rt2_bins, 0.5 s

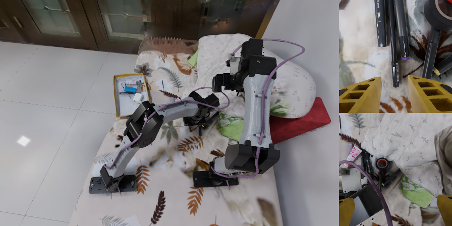R 283 -275 317, 48 0 -88, -1 -100 0, 94. L 277 -148 63, 30 3 -96, 7 -100 -1, 30. Camera -179 -8 868, 54 -3 -84, -5 -100 0

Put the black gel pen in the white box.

0 128 128 128 128 128 128 0 126 129 103 128 128 128 176
